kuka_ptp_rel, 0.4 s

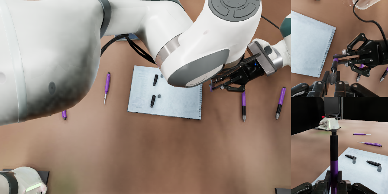R joints -10 36 29 -122 63 115 -150, 396 -152 108, -41 86 -30, 90 43 0, 14. L joints -58 26 -3 -97 1 140 -76, 378 -113 218, 14 -27 -95, 25 -92 30, 14. Camera 111 90 748, 33 2 -94, 6 -100 0

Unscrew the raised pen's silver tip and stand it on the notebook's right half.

R: GRIP(0.0)
L: PTP_REL {A1 0.65, A2 -0.12, A3 -0.08, A4 -0.15, A5 -0.07, A6 -0.42, A7 2.12}
L: GRIP(0.3)
